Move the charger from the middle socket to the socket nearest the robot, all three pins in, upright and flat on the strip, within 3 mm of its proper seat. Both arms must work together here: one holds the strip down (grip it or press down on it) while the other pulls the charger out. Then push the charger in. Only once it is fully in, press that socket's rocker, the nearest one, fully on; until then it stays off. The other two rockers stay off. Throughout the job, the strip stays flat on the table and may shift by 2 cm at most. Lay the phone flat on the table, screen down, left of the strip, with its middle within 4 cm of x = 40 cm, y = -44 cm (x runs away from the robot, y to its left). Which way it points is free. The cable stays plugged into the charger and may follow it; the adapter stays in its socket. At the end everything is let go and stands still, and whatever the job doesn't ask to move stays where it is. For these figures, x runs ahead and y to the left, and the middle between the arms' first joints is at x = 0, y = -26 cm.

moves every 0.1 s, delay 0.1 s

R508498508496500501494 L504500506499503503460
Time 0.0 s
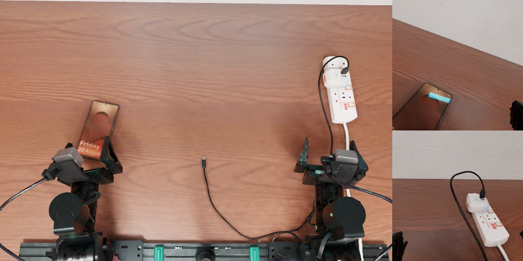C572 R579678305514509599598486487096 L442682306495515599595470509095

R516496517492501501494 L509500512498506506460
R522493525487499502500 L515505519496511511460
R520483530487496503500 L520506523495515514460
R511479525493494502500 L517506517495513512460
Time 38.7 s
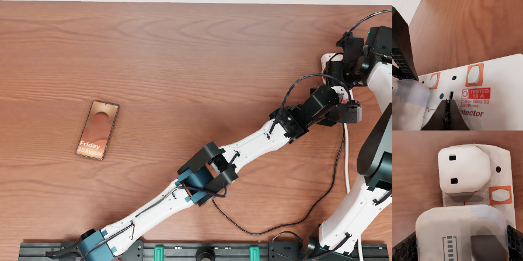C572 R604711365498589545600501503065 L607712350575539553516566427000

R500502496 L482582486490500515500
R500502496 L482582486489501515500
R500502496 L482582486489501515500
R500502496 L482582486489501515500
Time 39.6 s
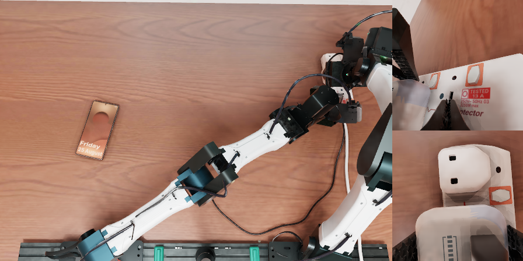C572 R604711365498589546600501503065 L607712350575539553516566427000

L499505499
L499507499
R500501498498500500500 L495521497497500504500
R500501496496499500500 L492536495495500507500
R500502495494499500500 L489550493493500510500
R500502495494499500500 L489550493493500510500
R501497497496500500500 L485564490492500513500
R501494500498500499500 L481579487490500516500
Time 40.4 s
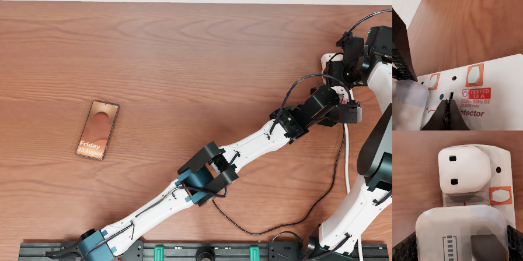C572 R604710365498589545600501503065 L607712350576539552516566427000

R501494500 L481578488490500516500
R502494500 L481577488490500515500
R502495500 L482576488490500515500
R502504500 L482577488490500515500
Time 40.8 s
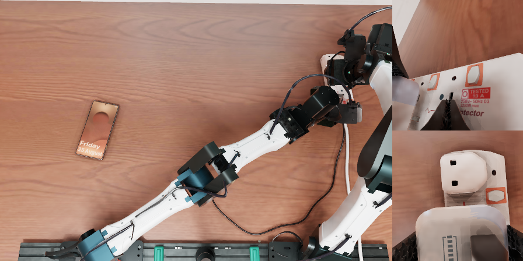C572 R604707365498589545600501503065 L607712349576540552516566427000

R502509500497500500500 L482577488490500515500
R502509500497500500500 L482576489490500515500
R502509500497500500500 L482576489490500515500
R501509500497500500500 L482576488490500515500
R502509500497500500500 L482576488490500515500
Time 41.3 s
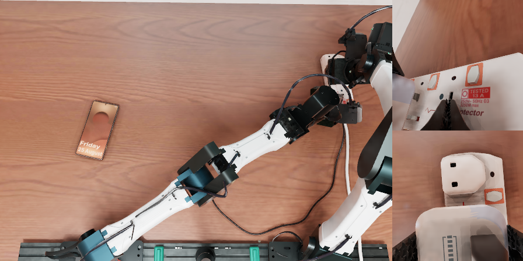C572 R604706365498589546600500503065 L607712349575540552516566427000

R502509500497500500500 L482576488490500515500
R502509500497500500500 L482576488490500515500
R501509500497500500500 L482576488490500515500
R502509500497500500500 L482576489490500515500
R500500500500500500500 L500500500500500500500
hold
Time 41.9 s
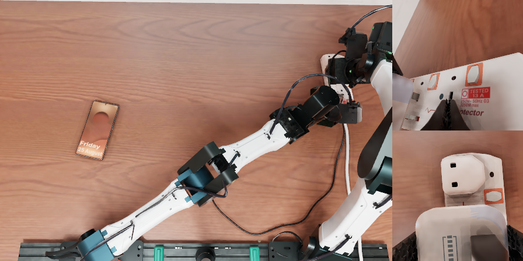C572 R604706365498589545600501503065 L607712349575540552516566427000

L499506499
L499506499
R500493500 L500497500500500500500
R500486499498499500500 L501489501501500498500
R500483500 L501489501
R499489496497499500500 L501490501
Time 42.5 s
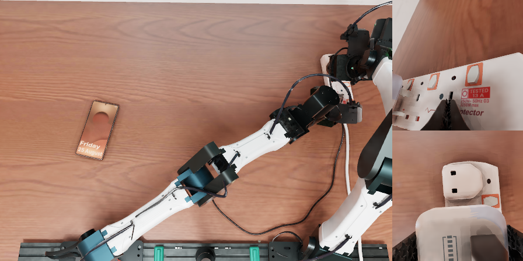C572 R604702367498588547600500504065 L607712349575540552516566427000

R499500491495499501500 L501491501
R498506489493499501500 L501490501
R499506489493500501500 L501489501
R500507491494500501500 L502489501
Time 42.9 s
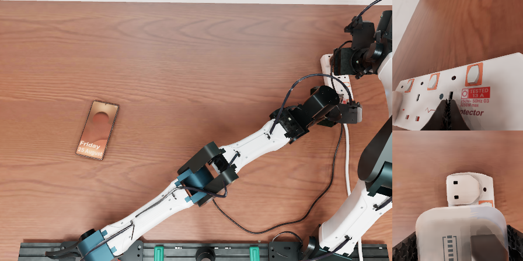C572 R604696367498588548600500506065 L607712349575540552516566427000

R500510491494500501500 L502490500
R499512490494501501500 L502489500
R499514489493501501500 L501489501
R499514489493501501500 L501490501
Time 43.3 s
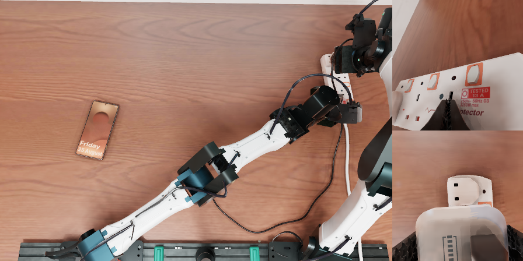C572 R604695368497587548600500506065 L607712349575540552516566427000

R500514489493501501500 L501490501
R500514490494501501500 L501491501
R500514490494501501500 L501490501
R500514490494501501500 L502489500
R500514490494501501500 L501490500
R500514490494501501500 L501490501
R500514490494501501500 L501491501
R500514491494501501500 L501491500
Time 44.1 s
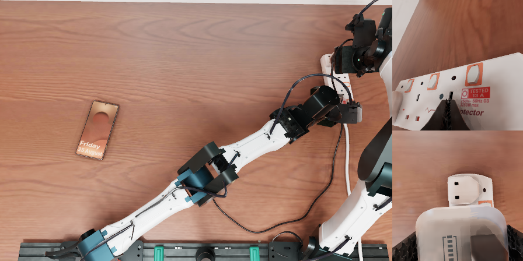C572 R604695367497588548600500506065 L607712349575540552516566427000

R500513493495501500500 L502490500
R500512495496501500500 L501491500
R501511495496501500500 L501490501
R501511495496501500500 L501491501
R501511495497501500500 L501490501
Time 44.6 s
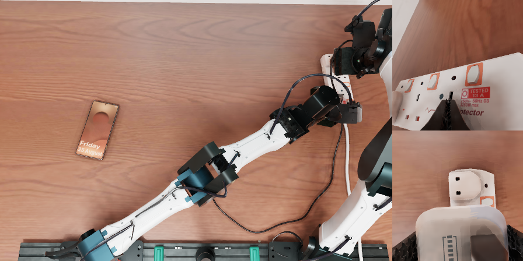C572 R603696366497589546600501506065 L607712349575540552516566427000

R501511496497501500500 L501489501
R501511496497501500500 L501490501
R501511496497501500500 L501490500
R501511496497501500500 L501491500
R501511496497501500500 L501491500
R501511496497501500500 L501491500
R501511496497501500500 L501491500
R501510496497501500500 L501490501
R501510496497500500500 L501489501
R501508497 L501488501
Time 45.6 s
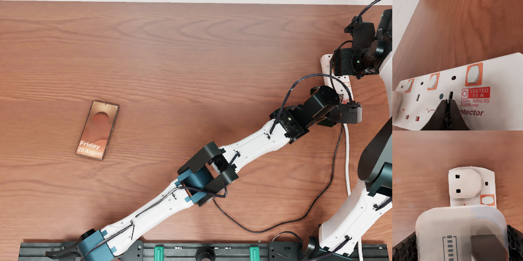C572 R603696366497589545600501506065 L607712349575540552516566427000

R500508497 L502487501
R500508497 L502487501
R500508498 L502487501
R499508497 L502487501
R499508498 L502487501
R500508497 L502487501
R500508497 L502487501
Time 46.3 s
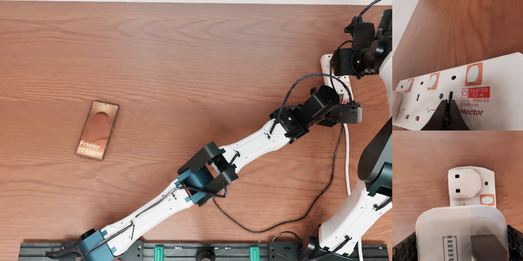C572 R603696366497589545600501506065 L607712349575540552515566426000

R500508497 L502487501
R500508498 L502487500
R500508498 L502487500
R499508498 L502488501
R499508498 L501489501
R500508497 L502487501
R500508497 L502488501
R500508497 L501489501
R500508498 L502488501
R500508498 L501490501
R500508498 L501489501
R500508498 L501489501
R500508498 L502490500
R500508498 L502490500
R499508498 L502489500
R499508498 L502489500
R500507498 L502489500
R500507498 L501489501
R500507498 L501489501
R500507498 L501490501
R500506499 L501490500
R500506499 L502490500
R500506499 L501490500
R500506499 L501489501
R500506499 L501490501
R500506499 L501490500
R500506499 L502490500
R500505499 L502490500
R500504499 L502489500
R500502499 L502489501
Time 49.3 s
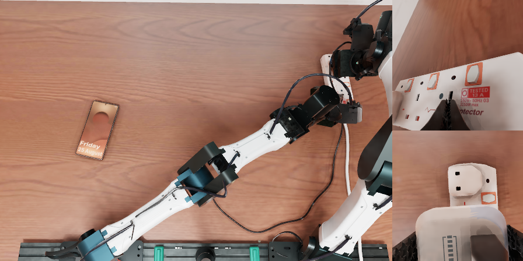C572 R603698365497590544600501506065 L607712349575541552515566426000

L501489501
L502488501
L502490500
L502489501
L501489501
L502488501
L502489501
L502489500
L502488501
L502489501
L502489501
L502489500
L502488501
L502489501
L502489501
L502488501
L502488501
L502488501
L502490501
L502489501
L502489501
L503488501
L502489501
L503488501
L502489501
L503489501
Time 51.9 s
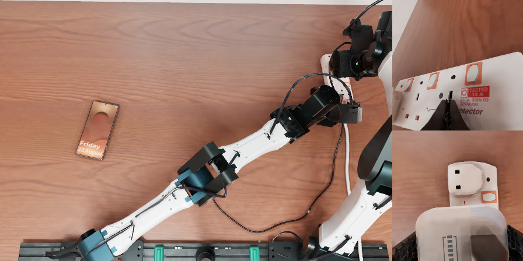C572 R603698365497590544600501506065 L607712349575541552515566426000

L503489501
L503489501502500497500
L503489501502500497500
L502490501502500497500
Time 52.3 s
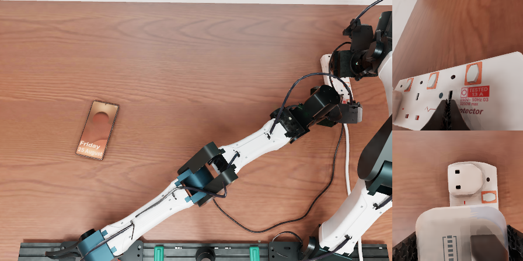C572 R603698365497590544600501506065 L607712349575541552515566426000

L502490501502500497500
L502490501
L501490501
L501490501
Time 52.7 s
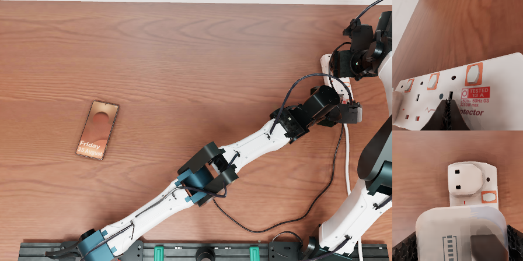C572 R603698365497590544600501506065 L607712349575540552515566427000

L502489501
L502488501
L502488502
L502488502
L502488502502500497500
L502488502502500497500
L502489501502500497500
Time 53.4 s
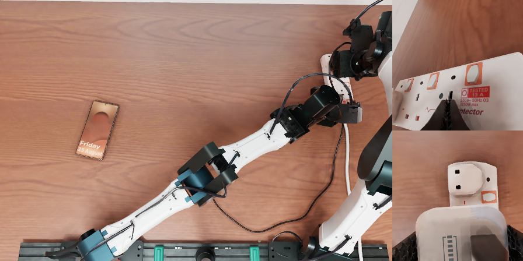C572 R603698365497590544600501506065 L607712349575541552515566426000

L502489501
L502489501
L502489501
L502489501
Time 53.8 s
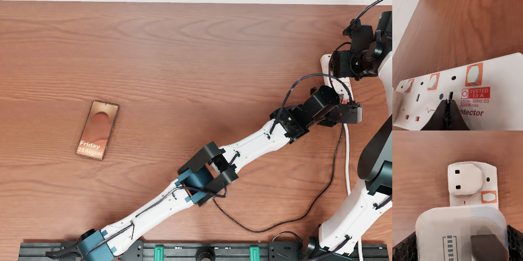C572 R603698365497590544600501506065 L607712349575540552516566427000

L502488501
L501488501
L501488502
L501489502
L501488501
L502488501
L502488501
L502488502
L502488502
L502487502502500497500
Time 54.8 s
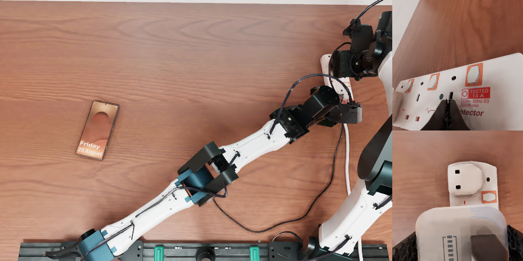C572 R603698365497590544600501506065 L607712349575540552515566427000

L502488502502500497500
L502489501
L503489501
L502489501
L502488502
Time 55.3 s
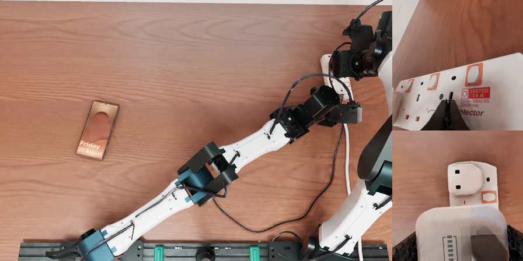C572 R603698365497590544600501506065 L607712349575540552516566427000

L502489502
L502488501
L502488501
L502489501
L502489502
L502489502
L502488501
L502488501502500497500
L502488502502500497500
L502489502
L502489501
L502488501
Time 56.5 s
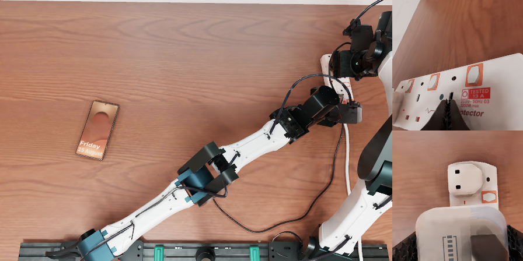C572 R603698365497590544600501506065 L607712349576540552516566427000

L502489501
L502489501
L502488501
L501489502
L501488502
L502489501
L502489501
L502488501
L502488501
L502488501
L502488502
L502488502
L502488501
L502488501
L502489501
L502489501
L502489501
L502489501
L502489501
L502489502
L501489502
L502489501
L502490501
L502489501
L502489501
L502488501
L502489502
L502489501
L502488501
L502488501
L502489502
L502489502
L502488502
L502488501
L502488501
L502488501
L502488501
L502489501
L502489501
L502488501
L501488501
L501488501
L501488501
L501488501
L501488501
L501488501
L501488501
L501488501
L501489501
L501489501
L501489501
L501489501
L501489501
L501489501
L501488501
L501488501
L501488501
L501488501
L501488501
L501487501
L501488501
L501488501
L501488501
L501488501
L501488501
L501488501
L501488501
L501488501
L501489501
L501489501
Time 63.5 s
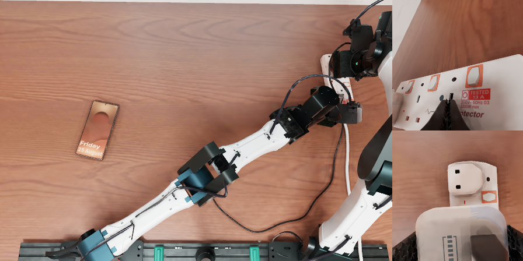C572 R603698365497590544600501506065 L607712349576539552516566427000

L501490501
L500492501
L500493501
L500493501
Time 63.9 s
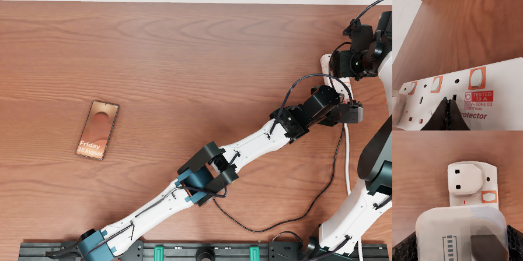C572 R603698365497590544600501506065 L607711349576539552516567427000

L500495501
L500497501
L500497501
L500497501
L500497501
L500497501
L500497501
L500497501
L500497501
L500497501
L500497501
L501493501
L501488502501500498500
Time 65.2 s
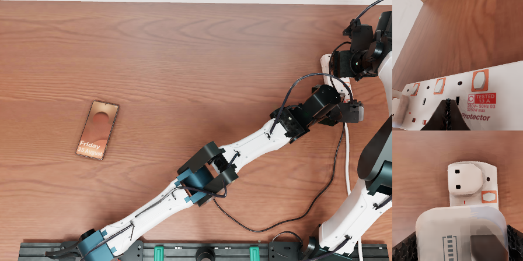C572 R603698365497590544600501506065 L607710349576539552516567427000

L494486496502500497500
L487484491502500497500
L478485485
L474488483
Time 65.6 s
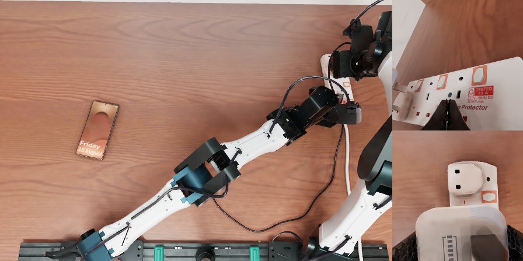C572 R603698365497590544600501506065 L604708347577537553517567428000

L469493480499500501500
L466498477
L476500484
L476498484499501501500
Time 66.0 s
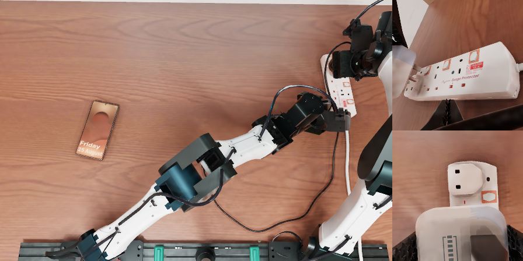C572 R603698365497590544600501506065 L594703341577537552517567428000

L473497481
L475498483
R501499491 L474494483499500501500
R502499482 L470495481
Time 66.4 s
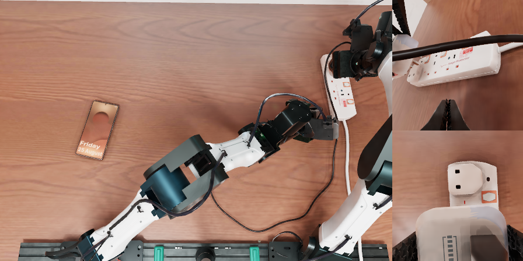C572 R603699365497590543600501506065 L586702335577538552516566427000

R502496482 L474497483
R505483485505500499500 L471496490497497500540
R506474488507500498500 L465498495494493499540
R505475486507500498500 L461498499492490499540
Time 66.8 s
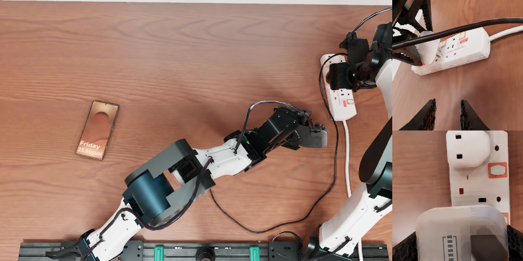C572 R603704358496592538600503505065 L576699329576540551516566426029

R503481488506500499500 L458495502492488498540
R503486489506500499500 L456495503491486498540
R503489491505499499500 L456499502491486498526
R502490494505499499500 L455501503490485499511
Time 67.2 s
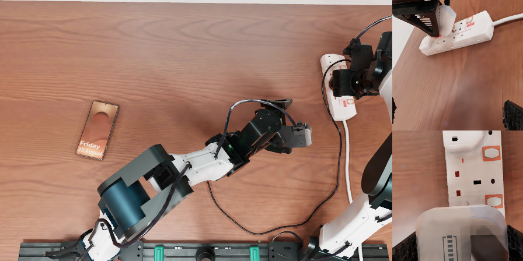C572 R604703353497592539600502504065 L564695327572542554523560423088

R502491498506499499500 L454502502490485499500
R501492499506499500500 L455501503490485499500
R501492500505499500500 L455500503491485498500
R501493500505499500500 L454501502490485499500
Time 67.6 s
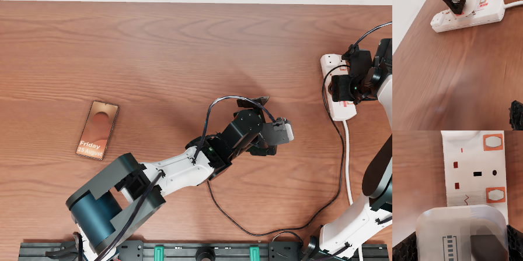C572 R604706351497592540600501505065 L550692326566546559533553422094

R501495500504499500500 L455503501490486499500
R501493500504500500500 L455501502491486499500
R501491500503500500500 L454501501491485499500
R501491500503500500500 L456502501491486499500
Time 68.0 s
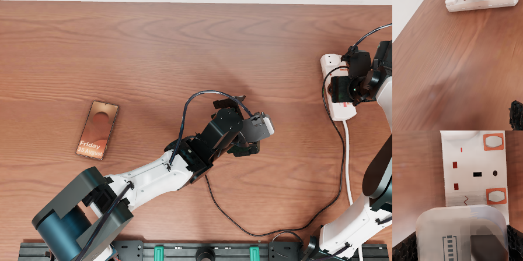C572 R604707351497591541600501505065 L536689325560551562542545422094

R501490500503500500500 L456502501491486499500
R501490500 L455503501490486499500
R501490500503500500500 L456503500490486499500
R501490500503500500500 L457503499491486498500
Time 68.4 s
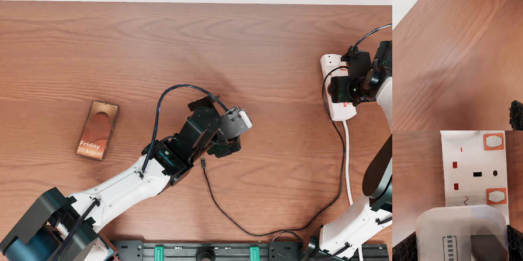C572 R604707351497591541600501505065 L521687325552556564553538424094

R501490500503500500500 L457505498491487498500
R501490500503500500500 L458508498490487499500
R501490500503500500500 L459510498490488499500
R501490500 L459512497490488499500
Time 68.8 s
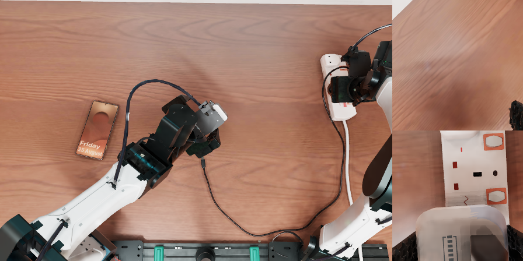C572 R604707351497591541600501505065 L507685324544561567563532429094

R501491500 L461513497490489499500
R500494501 L460515496489489498500
R500497501 L460516496489489498500
R499498501 L461517495489490498500
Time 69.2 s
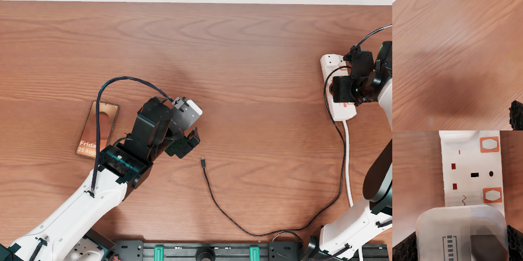C572 R605705351497590543600501505065 L492686323536566566572526436094

R499497502 L462517495490490498500
R499497502 L461517495489490498500
R499497502 L463517494489490498500
R499497502 L463517495489491498500
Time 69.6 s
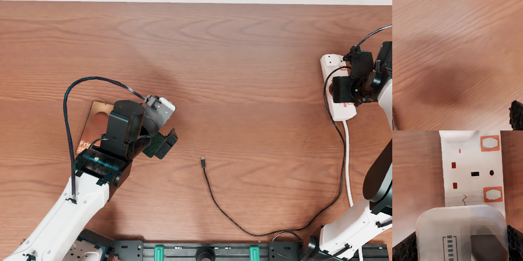C572 R605706351497590543600501505065 L478688322529571565580519443094

R499497502 L462517494489491498500
R499497502 L463517494490492499500
R500497502 L464516494491493499500
R499497502 L463516494490493499500
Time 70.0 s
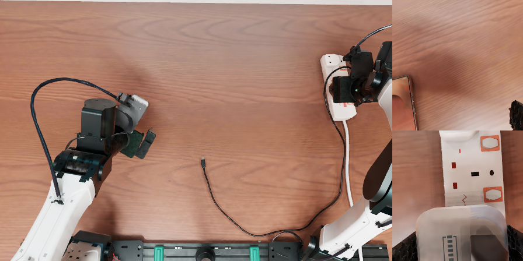C572 R605706351497590543600501505065 L464690321522576561588512454094

R499497502 L464516495490493499500
R499497502 L464514496491494499500
R500497502 L464512498491494499500
R499497502 L466510500491495499500
